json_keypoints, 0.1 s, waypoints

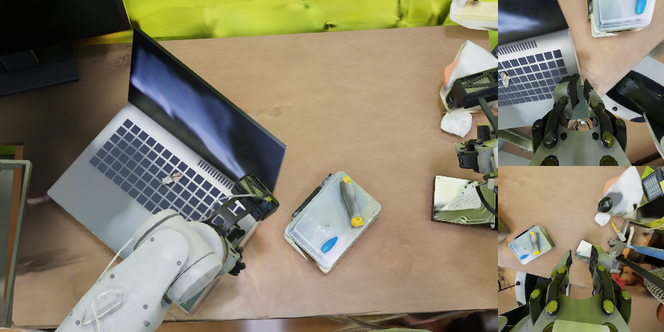R 446 -394 199, 50 5 -86, 9 -100 0, 33. L 395 -10 91, 17 -32 -93, -88 -48 0, 6. Camera 189 12 1085, 32 -7 -94, -22 -97 0
{"right": {"points": [385.7, -399.4, 302.3, 443.6, -367.5, 198.8, 448.2, -420.0, 198.6]}, "left": {"points": [374.2, 28.6, 203.1, 383.7, -15.8, 91.3, 406.5, -3.3, 91.3]}}

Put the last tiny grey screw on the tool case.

{"right": {"points": [386.7, -398.3, 303.0, 443.8, -367.0, 198.7, 447.9, -420.1, 198.7]}, "left": {"points": [349.6, -21.9, 203.2, 363.5, -63.2, 90.9, 380.5, -52.6, 90.9]}}
